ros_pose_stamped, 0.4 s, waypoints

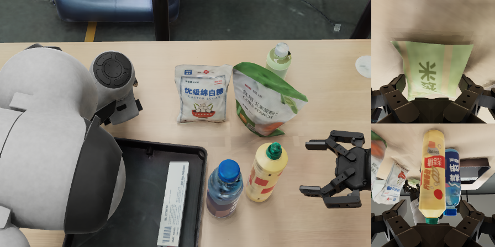R 401 -228 183, 23 86 -45, -97 25 0, 85. L 672 199 17, 41 21 -89, -45 89 0, 83. Camera 104 2 905, 48 0 -88, 0 -100 0
right_pose: {position: {x: 0.4009, y: -0.2275, z: 0.1830}, orientation: {x: -0.521, y: 0.674, z: 0.320, w: 0.415}}
right_gripper: {position: 0.0846}
left_pose: {position: {x: 0.6716, y: 0.1987, z: 0.0167}, orientation: {x: -0.224, y: 0.946, z: 0.056, w: 0.229}}
left_gripper: {position: 0.0835}

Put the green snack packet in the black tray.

right_pose: {position: {x: 0.4009, y: -0.2276, z: 0.1830}, orientation: {x: -0.520, y: 0.674, z: 0.320, w: 0.415}}
right_gripper: {position: 0.0850}
left_pose: {position: {x: 0.6709, y: 0.1983, z: 0.0434}, orientation: {x: -0.224, y: 0.946, z: 0.055, w: 0.229}}
left_gripper: {position: 0.0773}
